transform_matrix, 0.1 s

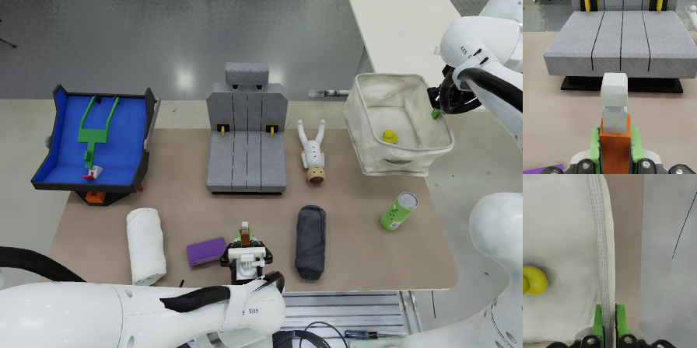R 625 -536 262, 0 0 -100, 0 -100 0, 10. L 325 18 101, 96 5 -28, 5 -100 0, 23. Camera 0 2 897, 55 -3 -83, -2 -100 3
right matrix: 1.000 -0.004 -0.004 0.625 -0.004 -1.000 0.000 -0.536 -0.004 0.000 -1.000 0.262; gripper: 0.010
left matrix: 0.281 0.053 0.958 0.325 0.012 -0.999 0.052 0.018 0.960 -0.003 -0.281 0.101; gripper: 0.023

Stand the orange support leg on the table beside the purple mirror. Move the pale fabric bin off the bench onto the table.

right matrix: 1.000 -0.003 -0.003 0.629 -0.003 -1.000 0.000 -0.544 -0.003 0.000 -1.000 0.229; gripper: 0.000
left matrix: 0.273 0.047 0.961 0.327 0.018 -0.999 0.044 0.017 0.962 0.005 -0.274 0.074; gripper: 0.000
